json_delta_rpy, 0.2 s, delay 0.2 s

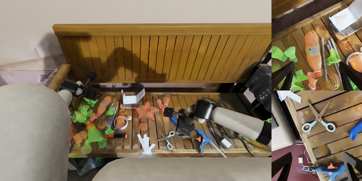R 404 -158 173, 5 15 -99, 95 -33 0, 80. L 614 306 206, 54 -31 -78, -49 -87 1, 71. Base. Camera 65 61 797, 70 0 -72, 0 -100 0

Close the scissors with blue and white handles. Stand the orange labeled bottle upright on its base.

{"right": {"position": {"x": 0.6, "y": -0.7, "z": -16.8}}, "left": {"position": {"x": 1.5, "y": -3.3, "z": -13.7}, "rotation": {"roll": -0.8, "pitch": -0.3, "yaw": -0.1}, "grip": 0.80}}
